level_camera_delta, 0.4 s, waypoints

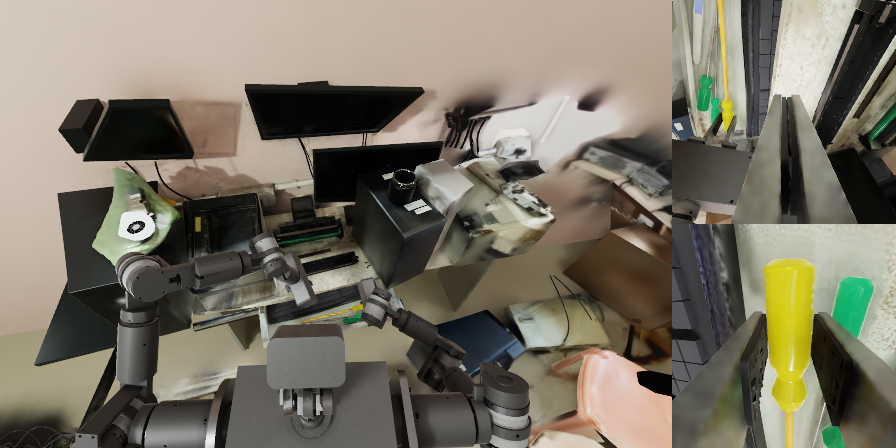R 127 1134 517, -7 95 31, 23 32 -92, 22. L -79 934 500, 19 92 35, -43 -25 87, 0. Camera 1056, 1 77 63, 100 -1 0

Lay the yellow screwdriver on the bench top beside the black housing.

R499416503500495500478 L498503499499500500500
